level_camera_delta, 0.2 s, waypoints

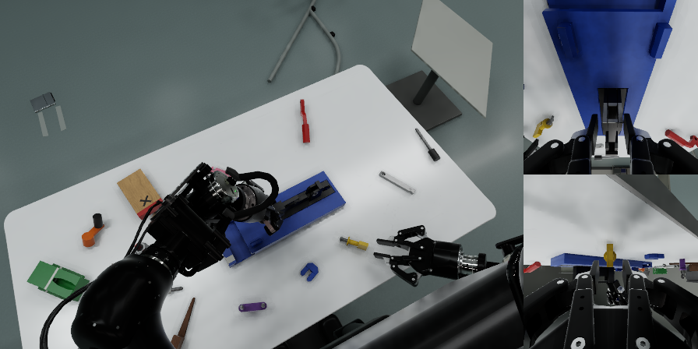R 278 806 208, -81 50 30, -35 -1 -94, 31. L 31 770 294, 45 86 25, -49 0 87, 32. Camera 847, 0 89 45, 100 0 0

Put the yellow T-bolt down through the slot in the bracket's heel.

R500500500500500500501 L492487498500500500499
